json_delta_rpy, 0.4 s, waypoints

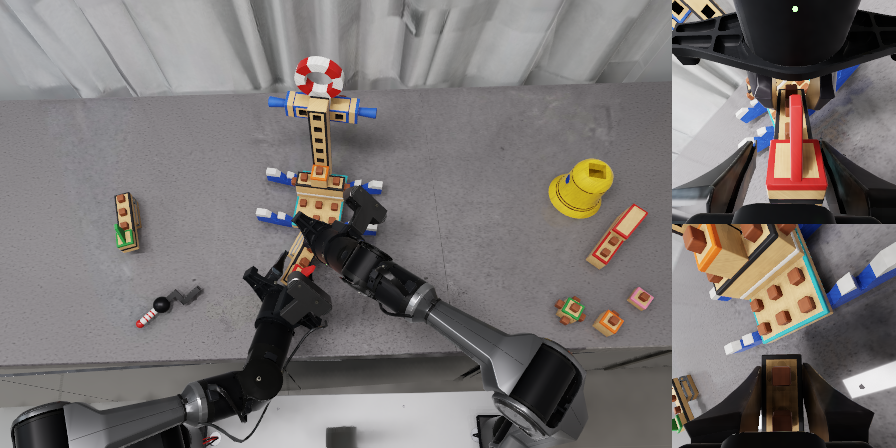R 338 38 93, 54 34 -77, -42 -69 -59, 31. L 281 75 101, 89 -19 -40, -42 -67 -61, 49. Camera -6 -8 888, 42 1 -91, -2 -100 -2

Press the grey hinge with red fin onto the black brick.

{"right": {"position": {"x": -2.0, "y": 1.5, "z": 0.4}, "rotation": {"roll": 0.2, "pitch": 0.2, "yaw": 0.1}, "grip": 0.00}, "left": {"position": {"x": -70.1, "y": 13.4, "z": 33.2}, "rotation": {"roll": -1.0, "pitch": 0.5, "yaw": -0.8}, "grip": 0.50}}
